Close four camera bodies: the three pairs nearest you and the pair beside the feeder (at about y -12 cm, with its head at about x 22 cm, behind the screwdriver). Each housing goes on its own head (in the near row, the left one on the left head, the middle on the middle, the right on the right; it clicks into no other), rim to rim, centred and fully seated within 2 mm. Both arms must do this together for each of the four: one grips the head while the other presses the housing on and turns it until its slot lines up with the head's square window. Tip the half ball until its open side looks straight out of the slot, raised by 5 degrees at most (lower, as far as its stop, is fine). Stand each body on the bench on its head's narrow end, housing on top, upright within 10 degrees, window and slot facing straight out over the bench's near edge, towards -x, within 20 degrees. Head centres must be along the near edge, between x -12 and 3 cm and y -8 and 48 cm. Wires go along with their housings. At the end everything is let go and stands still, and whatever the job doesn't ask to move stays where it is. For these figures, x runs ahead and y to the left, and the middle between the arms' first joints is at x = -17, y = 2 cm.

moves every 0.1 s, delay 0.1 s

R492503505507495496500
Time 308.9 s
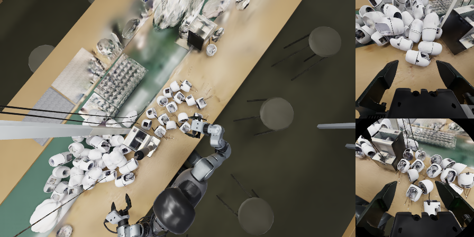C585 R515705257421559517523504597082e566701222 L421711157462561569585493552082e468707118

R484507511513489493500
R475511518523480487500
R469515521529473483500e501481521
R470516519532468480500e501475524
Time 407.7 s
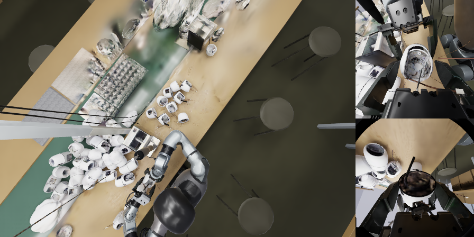C585 R464716180460577450581504442069e500684241 L463713179546553571571526434067e460660117

L501500500500501501460
L501500500500501501460
R500500500500500499514 L501500499500501501460
R500500500500500499510
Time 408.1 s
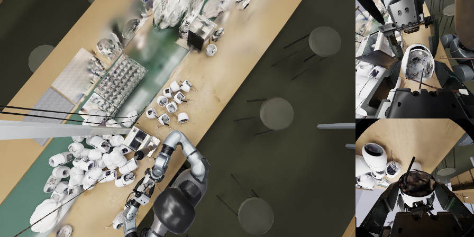C585 R464717180460577450581505442070e500684241 L463713179546553571571526434067e460660117

R500500500500500499507
R500500501
R505490507
R510481513
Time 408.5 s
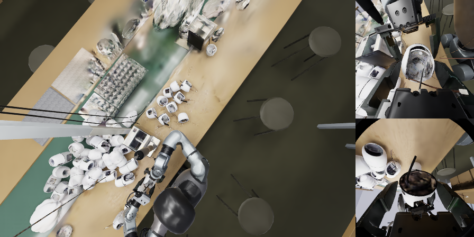C585 R464716181461577450581503442078e499681241 L463713179546554571570527434067e460660117

R511471513505500497460
R511469509511499492460
R506475501515499487460 L500500500496495493490
R502485498517501484460 L499500501492491487490
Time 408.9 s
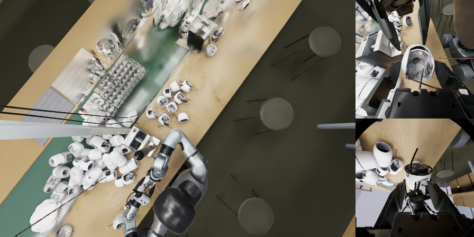C585 R466704184464584459583508444034e498669241 L463713179547553570570525434067e460660117

R501496499512502487467e488463479 L498500501489486482490
R501501503505503492484e498481492 L498500501488485480490
R501504503500503496500 L499500501488486481490
L500500501489487482490
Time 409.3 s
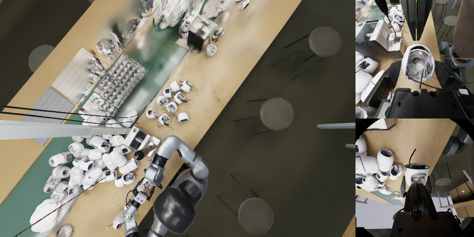C585 R467703183473591468583504444000e494658235 L463713179547553571583500445067e461659117

L500500501493492489490
L500500500496496495490
hold
hold
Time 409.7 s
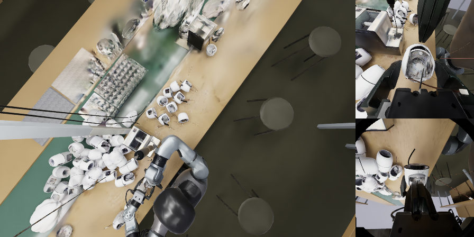C585 R466703183474591468582504444000e494658235 L463712179547553571586490451067e462658117

hold
hold
R497508497505501498500
R495517494509502495500
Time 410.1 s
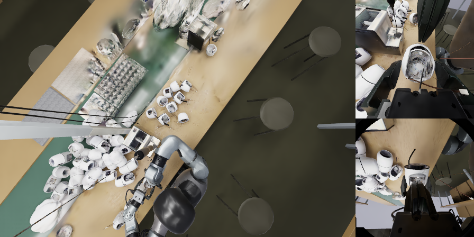C585 R466704183474592469582504443000e492658233 L463712179547553571586489451067e462658117

R492526491513503493500
R491531490514504491500
R492527492511503493500
R491522499508504496500
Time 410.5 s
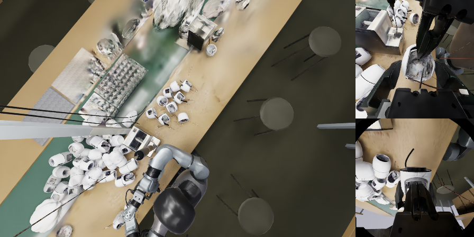C585 R464714178483597485582506442000e487658223 L463712179547553571586489451067e462658117

R494518501504502498500
R495517500
R497511501e499502498
R498505501e500498499
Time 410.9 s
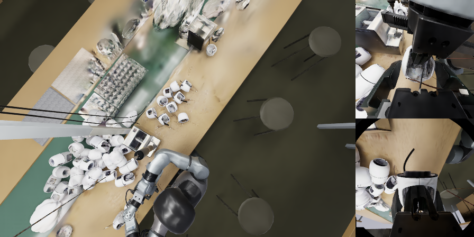C585 R462718177484598486581505441000e485660220 L463713179547554570587488451067e462658117

R498504501497499504500
R497505498493499507500
R496503496490498509500
R496502495490498510500
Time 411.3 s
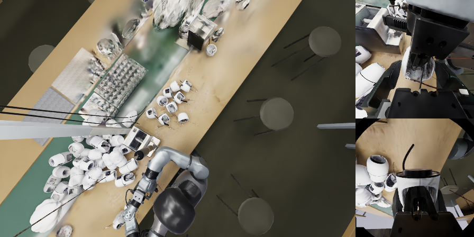C585 R461718176478595478580505440000e486662223 L463713179546554570587488452067e462658117

R496500494490498510500 L501498501
R496499494489497510500 L501498501
R496497493489497510500 L501498501
R496495492488497511500 L501498502
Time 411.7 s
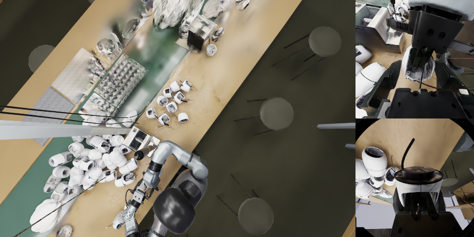C585 R460718175469589465580505440000e489667230 L462713179546554570587488452067e462658117

R496494492488498511500 L502499502
R496492492487498512500 L502499502
R496490491487497512500 L501499501
R497489491487497512500 L501499501
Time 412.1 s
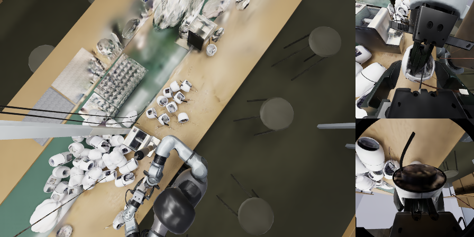C585 R459717174460578452580505440000e493673236 L462713179546554570587489452067e462658117

R497490493491498509500
R497492493495499506500
R502490499499499503500
R506487504500499502500
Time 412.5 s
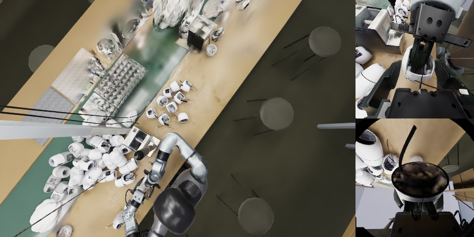C585 R459715174456574449580506440000e495674239 L463712179547553571586490450067e462658117

R510483508501499500500
R513482510502499498500 L498504498498498500490
R518476516506499496500 L496506496497497500490
R523469519507499495500 L497505497497498500490
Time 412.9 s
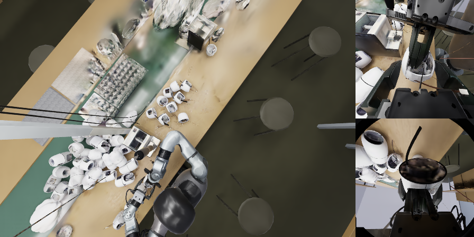C585 R462707180457577453579508440000e500667242 L464712180548551571586489450067e462658116

R526474522504502491540 L497504497e502503497
R527484524500505488540 L498502498e502503497
R531501536497515479540 L501503501503505508490
R534511547496523473540 L504504503507512515490
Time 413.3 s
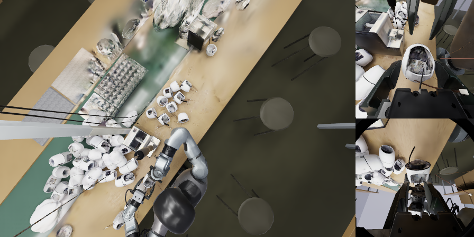C585 R469701189462582458574499432043e508660246 L463713179547553570586490450067e461659116

R538522556496532467539 L504501509513518524490
R538529559497537464524 L503500510515521528490
R537533562499540463508e530507507 L504500511516522529490
R535534564500542464500e522508505 L504499511516523529490
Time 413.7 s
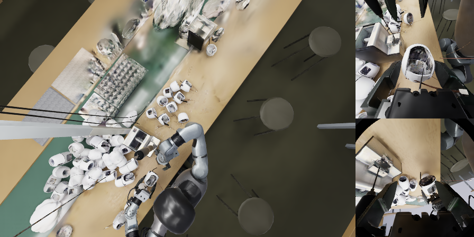C585 R481711215482594470523475406081e522660251 L465714182547557567567527431067e459662117

R531533565501543467500 L505498512515523529490
R527532568503545469500 L505498512515523530490
R528529569503547472500 L506499513514524529490
R532526570505549474500 L508498514513525529490
